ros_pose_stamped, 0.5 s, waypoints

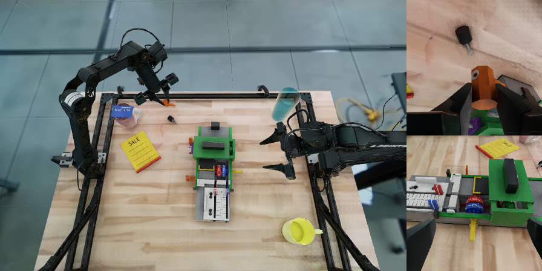R 5 -197 194, -1 85 -53, 100 2 0, 81. L 260 169 134, -28 -34 -90, 51 -84 16, 20. Camera -262 10 937, 42 0 -91, 0 -100 -1
right_pose: {position: {x: 0.0050, y: -0.1967, z: 0.1942}, orientation: {x: -0.612, y: -0.623, z: -0.341, w: 0.346}}
right_gripper: {position: 0.0808}
left_pose: {position: {x: 0.2604, y: 0.1691, z: 0.1338}, orientation: {x: 0.943, y: 0.245, z: -0.181, w: 0.133}}
left_gripper: {position: 0.0197}

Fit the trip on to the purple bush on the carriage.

right_pose: {position: {x: 0.0048, y: -0.1965, z: 0.1943}, orientation: {x: -0.612, y: -0.623, z: -0.341, w: 0.347}}
left_pose: {position: {x: 0.2223, y: 0.1402, z: 0.1241}, orientation: {x: 0.979, y: -0.064, z: -0.013, w: 0.193}}
left_gripper: {position: 0.0000}
